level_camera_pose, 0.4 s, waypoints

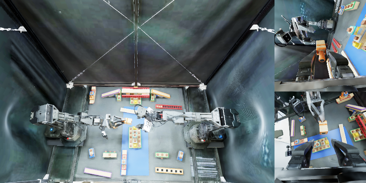R 6 985 276, -71 70 5, 23 17 96, 53. L -80 1015 295, 100 1 -1, -1 99 -15, 31. Camera 1233, 1 89 45, 100 -1 0
R501746319429570505523517596053 L480754324600501499499599485031

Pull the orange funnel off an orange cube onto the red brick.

R496748320424565505520516597053 L479754322600499497500599483000
